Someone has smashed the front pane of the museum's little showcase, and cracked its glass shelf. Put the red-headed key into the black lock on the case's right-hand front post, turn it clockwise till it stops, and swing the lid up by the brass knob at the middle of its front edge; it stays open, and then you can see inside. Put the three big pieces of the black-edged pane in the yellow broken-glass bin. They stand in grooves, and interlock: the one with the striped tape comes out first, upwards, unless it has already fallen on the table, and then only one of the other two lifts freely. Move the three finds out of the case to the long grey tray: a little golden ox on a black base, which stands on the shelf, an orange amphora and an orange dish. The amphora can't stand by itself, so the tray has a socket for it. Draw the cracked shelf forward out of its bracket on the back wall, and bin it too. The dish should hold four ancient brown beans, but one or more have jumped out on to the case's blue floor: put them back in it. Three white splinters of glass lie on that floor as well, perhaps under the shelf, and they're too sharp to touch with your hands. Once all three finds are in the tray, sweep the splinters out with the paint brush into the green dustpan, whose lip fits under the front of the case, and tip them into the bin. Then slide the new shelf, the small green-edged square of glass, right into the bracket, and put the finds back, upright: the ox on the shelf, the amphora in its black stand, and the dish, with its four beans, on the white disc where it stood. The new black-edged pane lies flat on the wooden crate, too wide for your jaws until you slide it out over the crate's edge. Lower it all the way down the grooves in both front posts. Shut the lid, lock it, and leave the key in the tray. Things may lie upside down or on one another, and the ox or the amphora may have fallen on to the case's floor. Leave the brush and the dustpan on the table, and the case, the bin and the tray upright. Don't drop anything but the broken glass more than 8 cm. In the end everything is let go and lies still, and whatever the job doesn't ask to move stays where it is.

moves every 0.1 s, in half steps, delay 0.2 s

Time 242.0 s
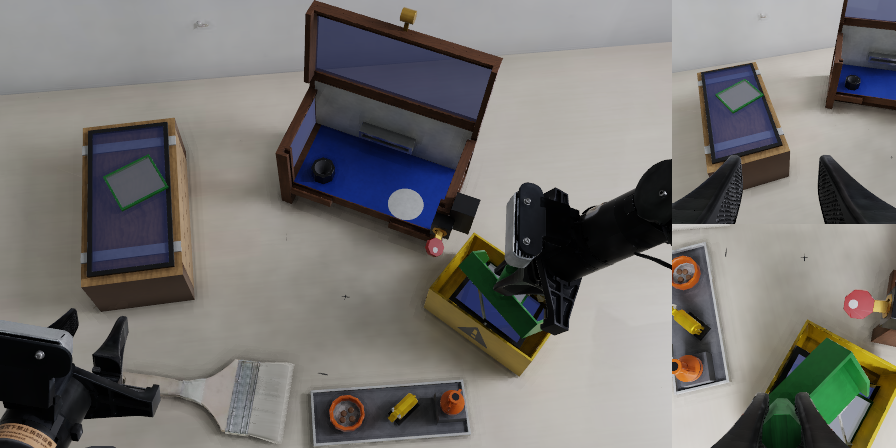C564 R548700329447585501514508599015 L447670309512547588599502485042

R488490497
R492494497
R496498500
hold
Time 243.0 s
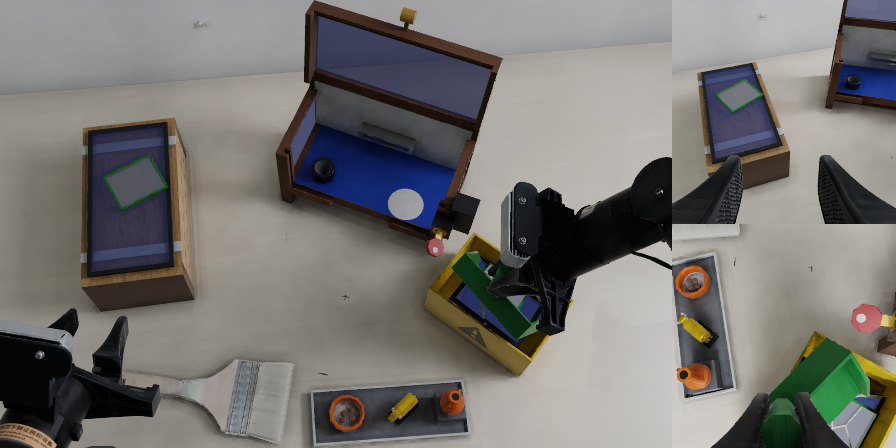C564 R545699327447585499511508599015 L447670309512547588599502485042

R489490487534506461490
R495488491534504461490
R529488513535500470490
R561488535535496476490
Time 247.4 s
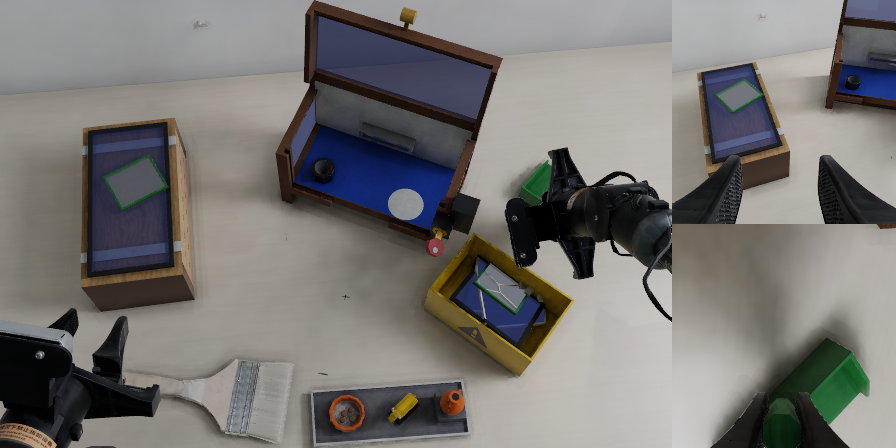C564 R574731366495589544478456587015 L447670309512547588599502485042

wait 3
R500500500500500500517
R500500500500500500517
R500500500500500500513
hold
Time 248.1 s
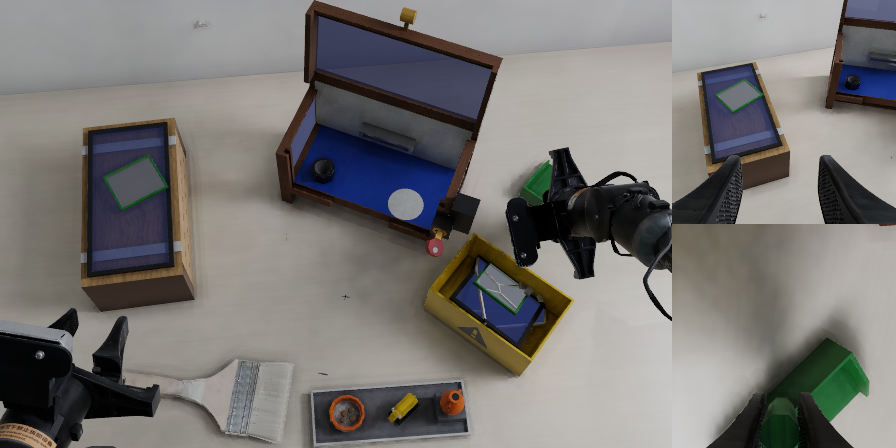C564 R574731366495589545478455587023 L447670309512547588599502485042

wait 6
R501472486 L497508526490492497506
R503446472500502502500 L492516553479484494506
R503446472 L490516551479482494500
R497442470501506506500 L490526555478480496506
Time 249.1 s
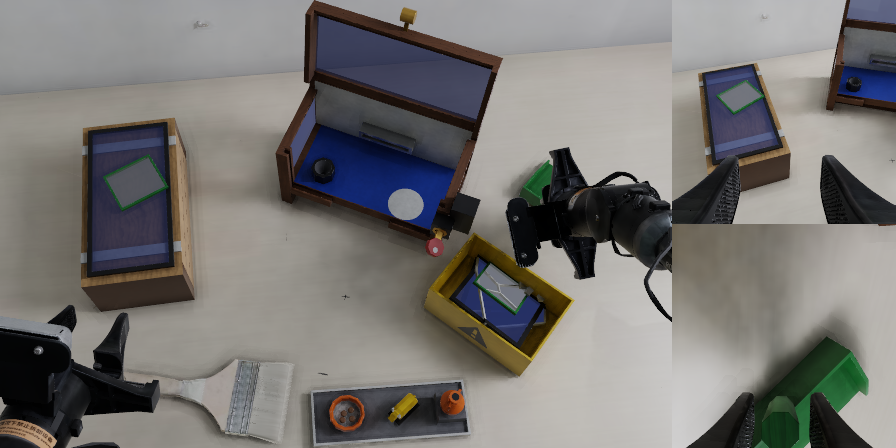C564 R574729365495589545478455587030 L446670311511548587599501488046

R489444467503510508500 L489536563474478497506
R487452468501512510500 L490530555478480498500
R485448468503514512500 L490534559480478498507
R482444464504516515500 L489538563482476500506
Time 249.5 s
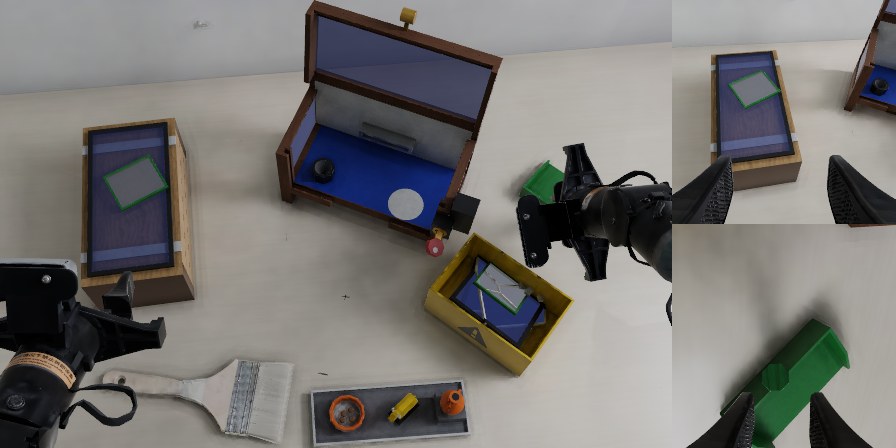C564 R575720362495588547482453586030 L445673321502558581600496499053

R480446464504516515500 L489536563484476500500
R478440457506520519500 L489540565484474500507
R479436451506522521500 L489544567486472502507
R479434450506522523500 L489546567488472503500
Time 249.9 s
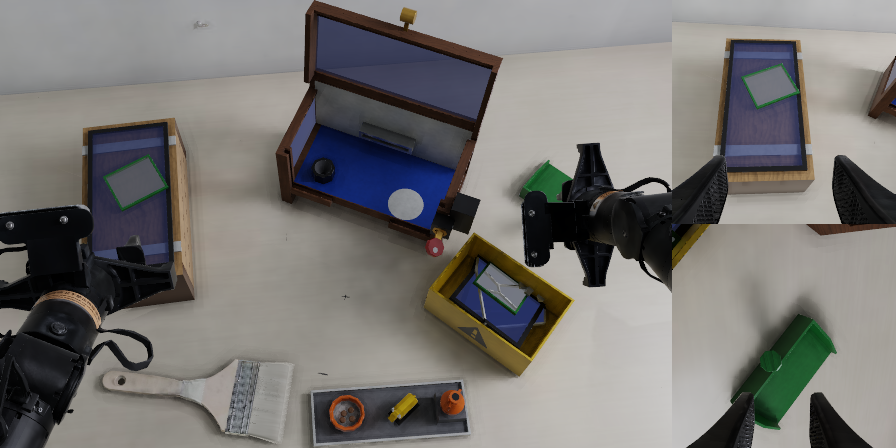C564 R573712357494586551493448585030 L443679332493566575599496513060

R479438448505522525500 L487550567490472503506
R480442446505522525500 L487550567492472503506
R480446446505522525500 L489550565493474505500
R481450448505524527500 L491552563497474506507
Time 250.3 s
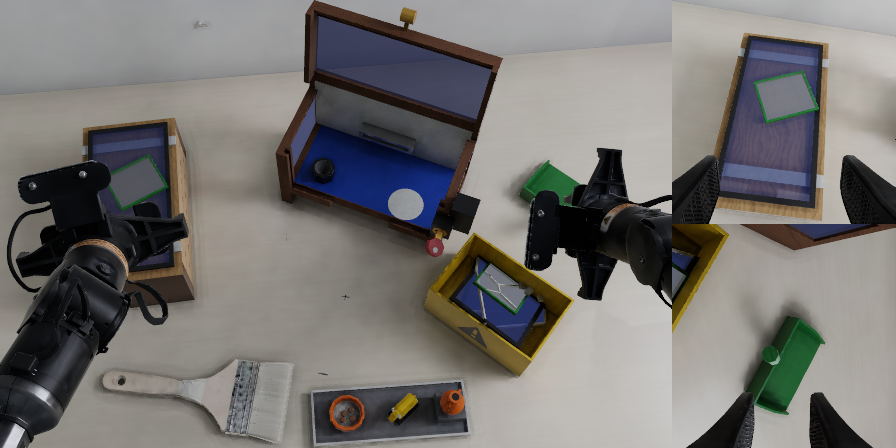C564 R571701350491582556509444582030 L441686345482570569596497528068

R483452450505522527500 L491554563499474508507
R485456452505522527500 L492554559501476506500
R485460452505520527500 L492556559503476508506
R485464454505520529500 L494558558503476508506
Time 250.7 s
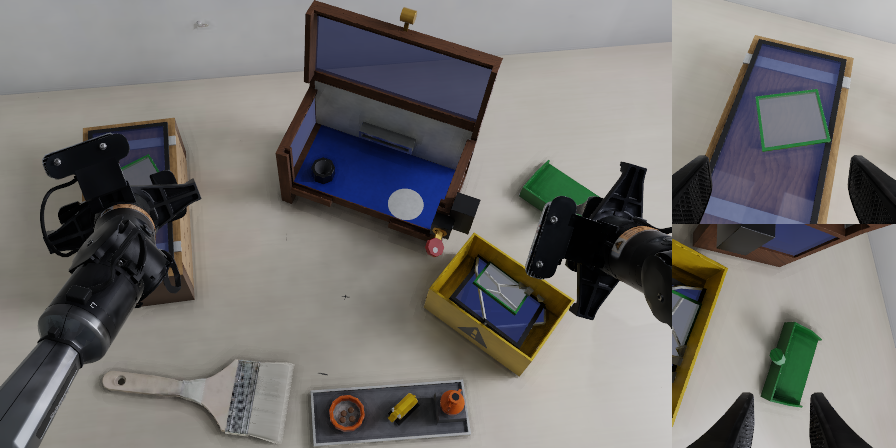C564 R568693343488578562528443577030 L440695356472570565591499541076

R485468456505520529500 L494556556505476509500
R485466454505522533500 L494534534503484506500
R483462452506524537500 L495514513501492506500
R483462454506526541500 L494500501502496504500
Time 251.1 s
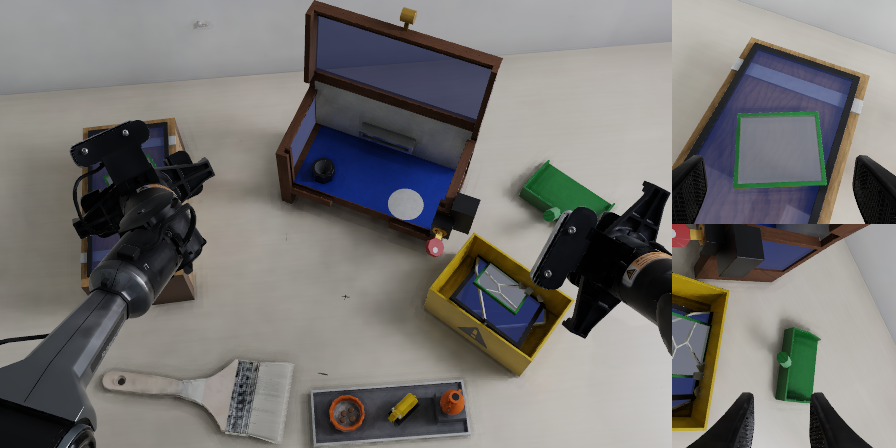C564 R567687336484573567545445571030 L440705366463568563586499551081

R482464458505526543500 L494496497
R484468464505524545500 L494498495
R485470468505524545500 L496498496
R483468474505522547500 L496500496
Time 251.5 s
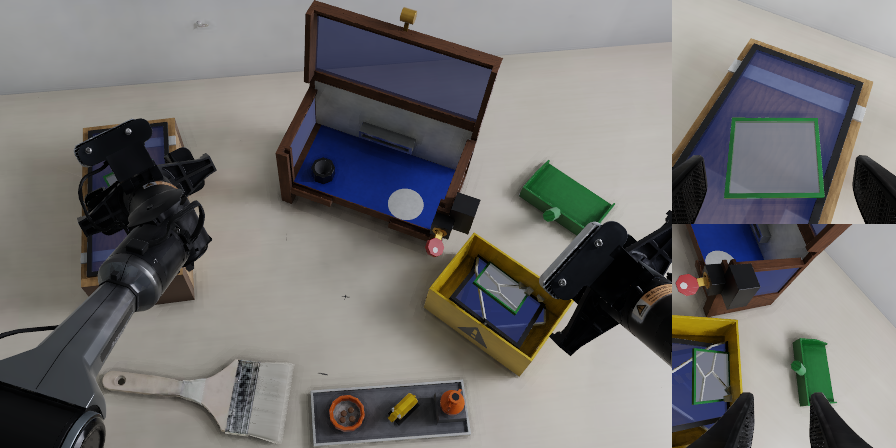C564 R564682330479566572566455560030 L439706368462568563585499553081

R480466478505520547500 L498500496
R485472486507514533500
R485474488505512531500
R485476490505512531500
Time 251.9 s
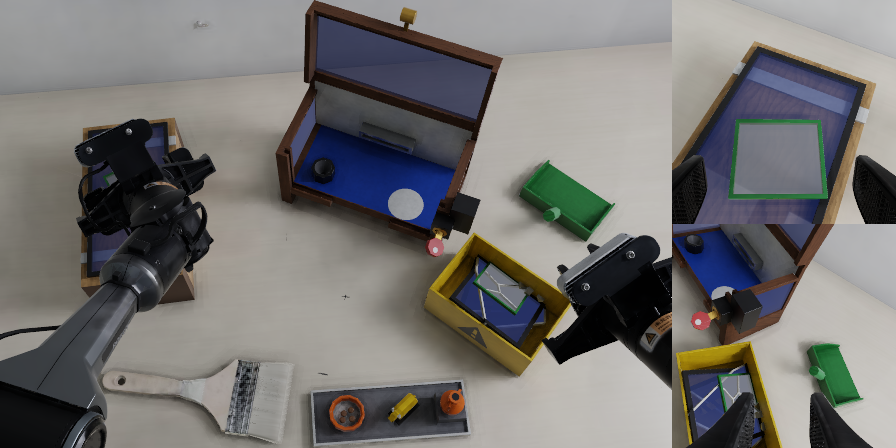C564 R562678325475560576582471550030 L439706368460567563585500553081

R487474491505510531500
R490480495506506521500
R490478495506506521500
R489478493503508525500
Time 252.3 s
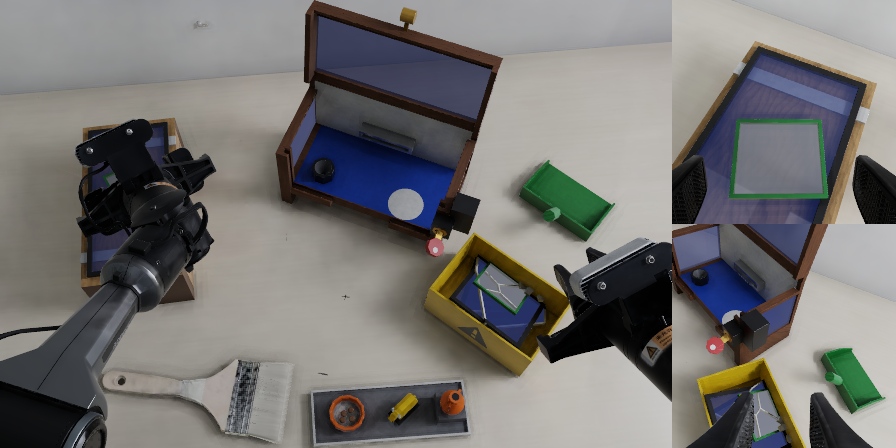C564 R561676324472555578589484543030 L439706367460567563584500554081

R487476491503510530500
R489478493503506525500
R492482495504502515500
R494486497505500507500
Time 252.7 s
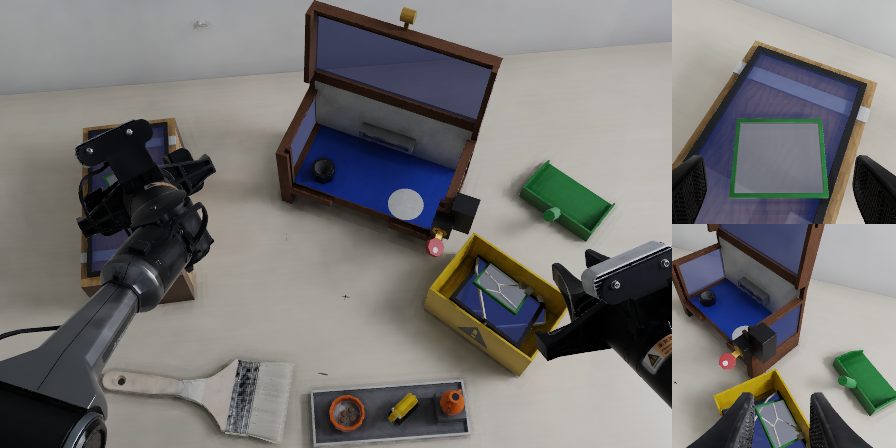C564 R559674323469551580592495538030 L439706367460567563584501554081

R494488497
R496490500
R496490500
R498492500
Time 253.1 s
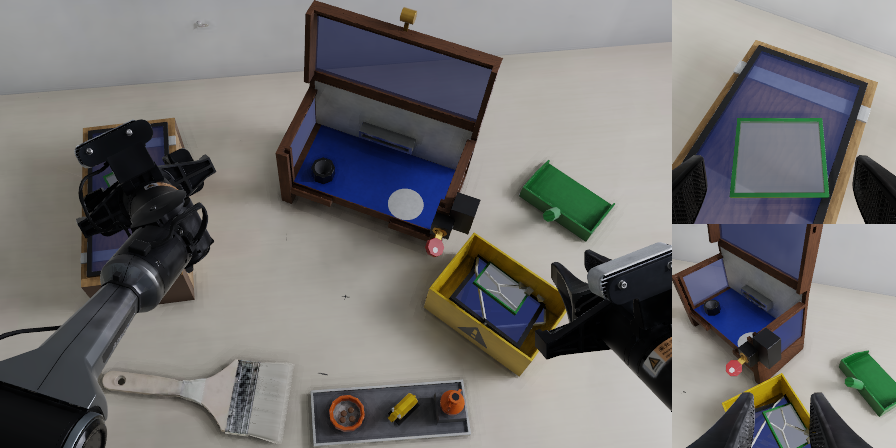C564 R559673323468550581593499537030 L439706367460567563584501554081

R498494498
hold
hold
hold
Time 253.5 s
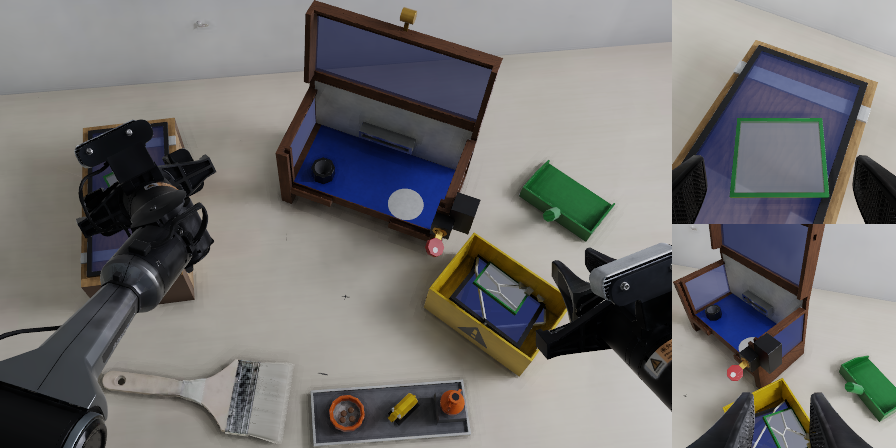C564 R559672323468548582593499537030 L439706367460567562584501554081

hold
L493516507
L491528513
L488536515
L488536515
L491528513
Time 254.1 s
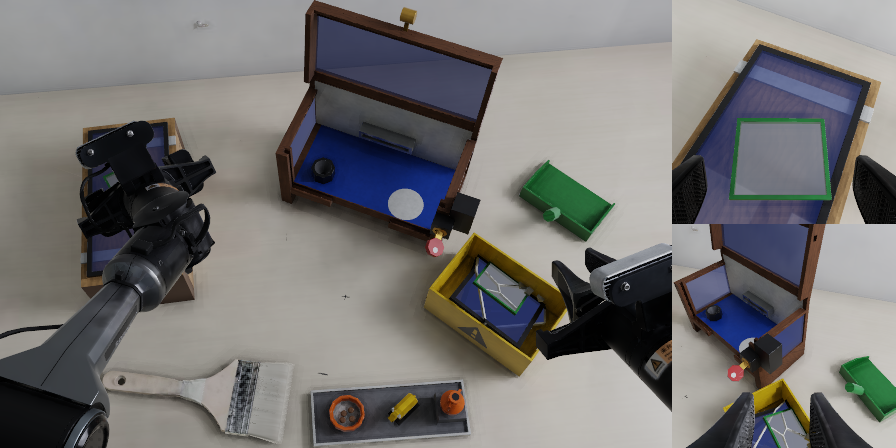C564 R559672323468548582593499537030 L439708368459567562584501554081

L491522511
L493520511
L493522511
L493522511
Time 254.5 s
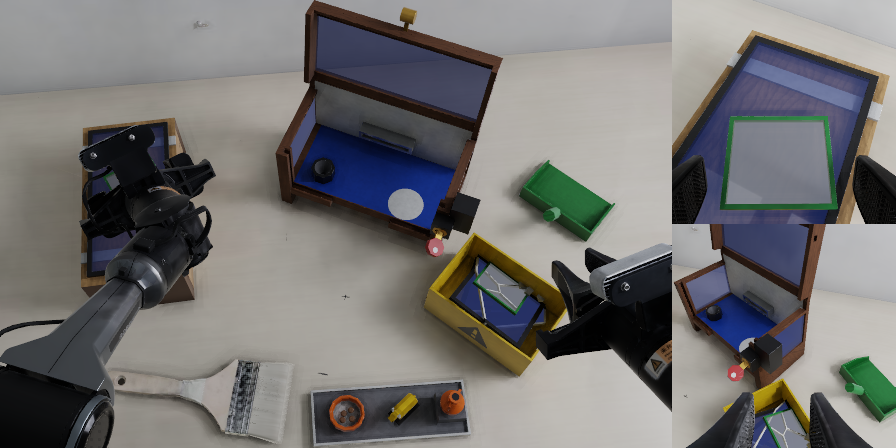C564 R559672323468548582593499537030 L438712369460567563585501553081

L493522511
L493516509
L495508508
L495506506
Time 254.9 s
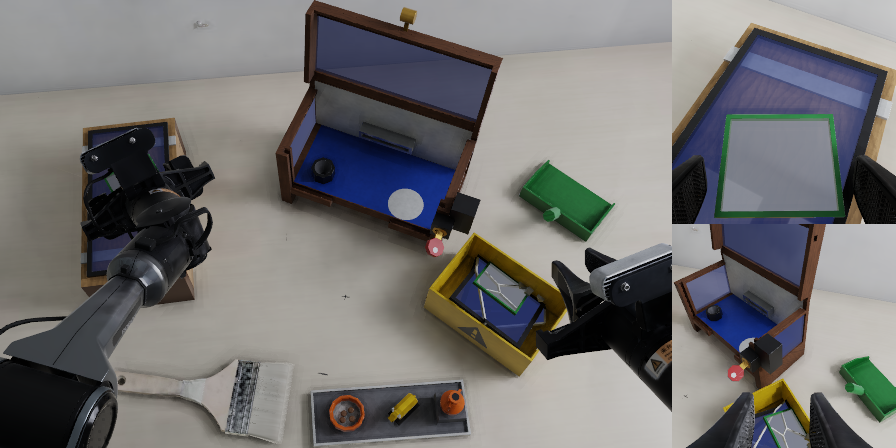C564 R559672323468548582593499537030 L437715370460567562585501553081

L498506504
L498506504
L498506504
L498506504
L498506502
L498504502
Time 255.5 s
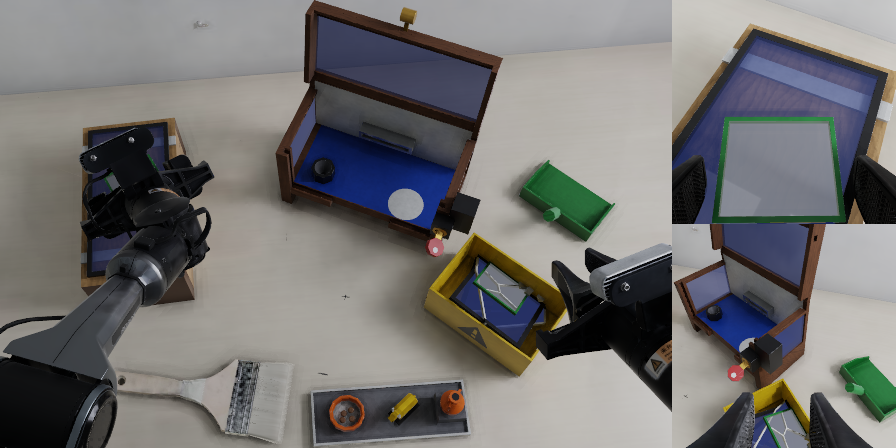C564 R559672323468548582593499537030 L437715371460567563585501553081

L498504500
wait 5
L500502500498498502494
L500502500498498500494
L498502498498498500488
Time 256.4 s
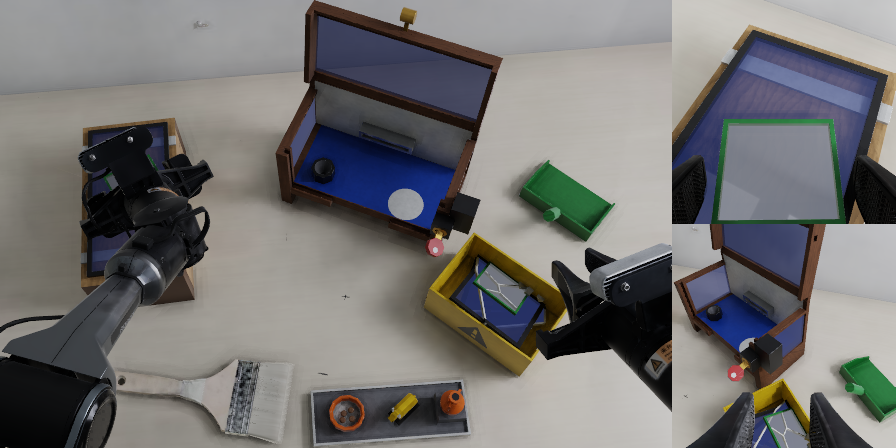C564 R559672323468548582593499537030 L437715371460567563585500553080

L498502496498500502488
L498502496498500502488
L498502496498498502488
L498502496498498502488
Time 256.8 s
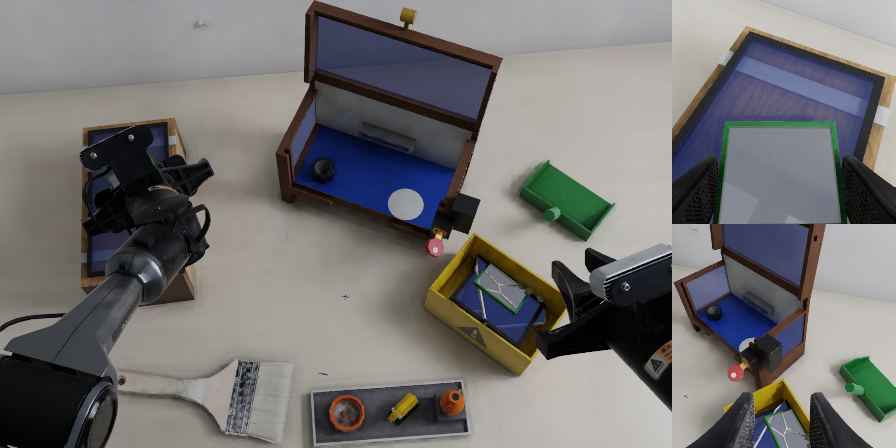C564 R559672323468548582593499537030 L437715372461567563585500553066

L498502496500500502494
L498502496500500502494
L498502496500500500494
L498502496500500500504
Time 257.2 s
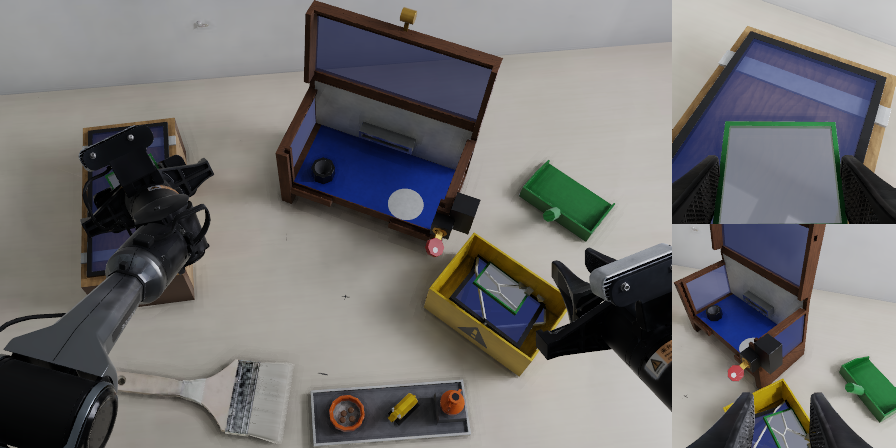C564 R559672323468548582593499537030 L437715372460567563585500553066

L498502496
L498502496
hold
hold
hold
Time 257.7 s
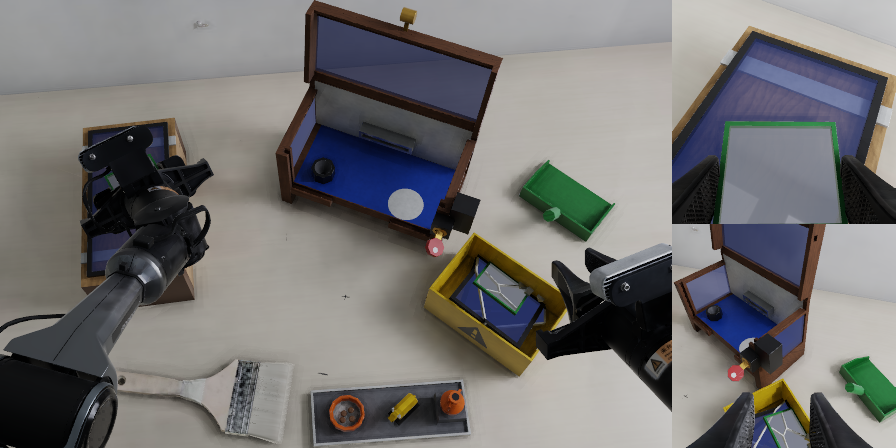C564 R559672323468548582593499537030 L437715371460567563584500554066

hold
L502474498
L504444498
L532414501500512500500
L563386509504520498500
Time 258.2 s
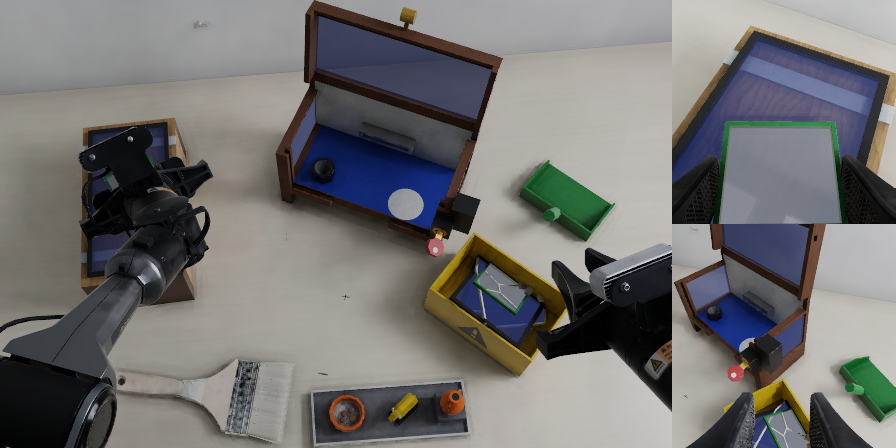C564 R559672323468548582593499537030 L436715371460567562585502553066

L595368518510532497500
L617362519513540495500
L615382516513540493500
L605398515513536493500
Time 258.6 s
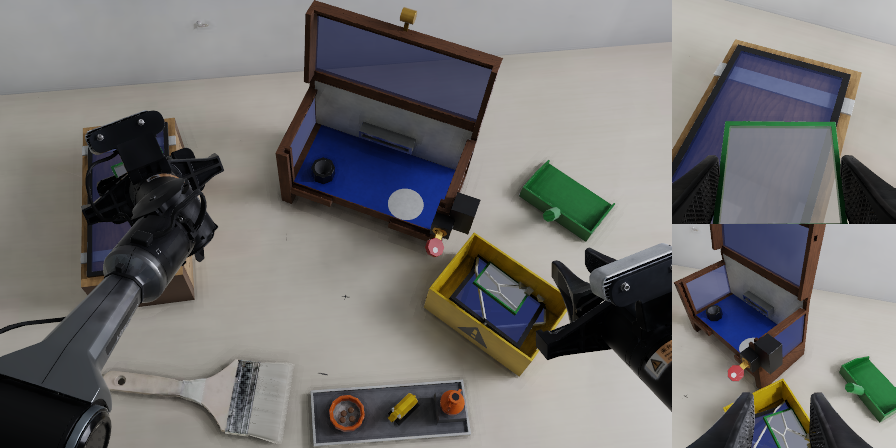C564 R559672323468548582593499537030 L444704369465569563589505545066

L597408514513532493500
L571424514511524495500
L575432514513526493500
L585438515513528493500
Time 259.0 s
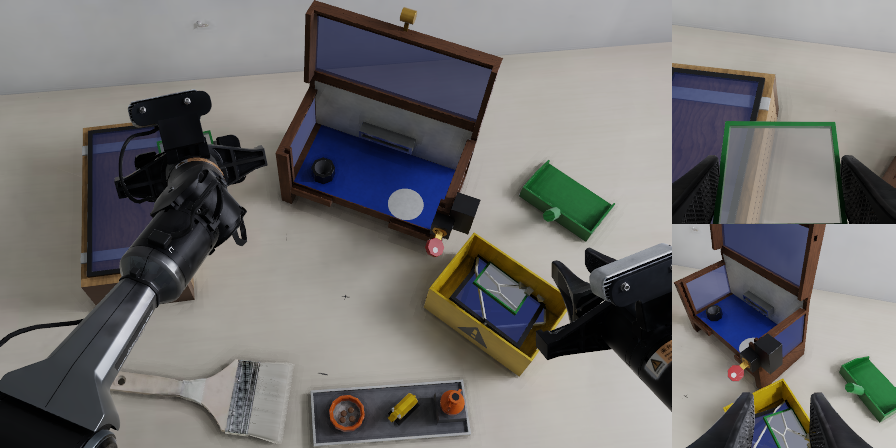C564 R559672323468548582593499537030 L459695370477570568596505528066

L599440515513532493500
L609452518515536492500
L611470518513538491500
L611482518513538491500
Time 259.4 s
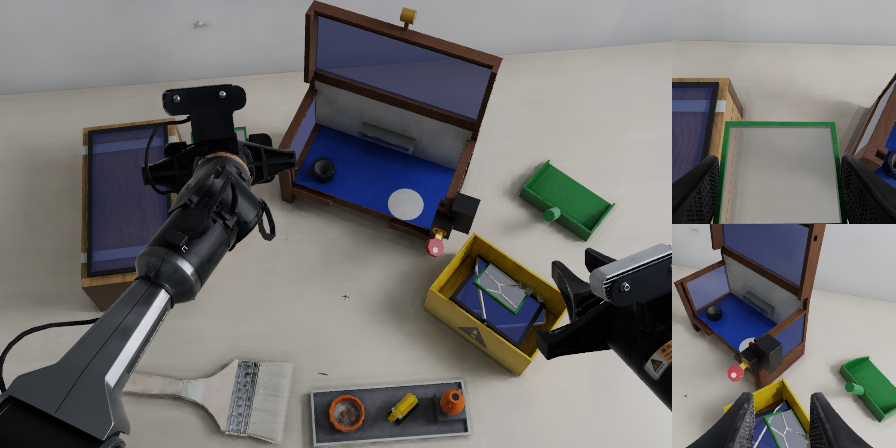C564 R559672323468548582593499537030 L469692370486571570599505515066

L607494517513534491500
L603498517513532489500
L599502519513532489500
L575488516513524489500
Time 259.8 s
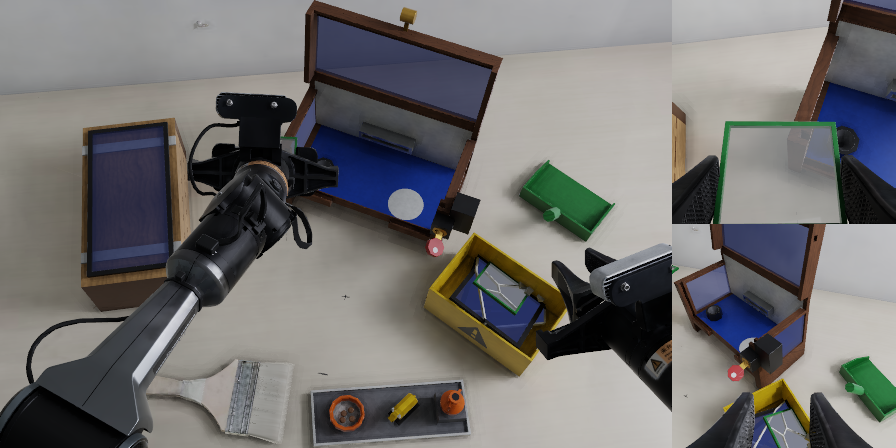C564 R559672323468548582593499537030 L483698370499571570600505497066

L573492516513522489500
L577500516513524489500
L583508515513526489500
L587516515513526489500
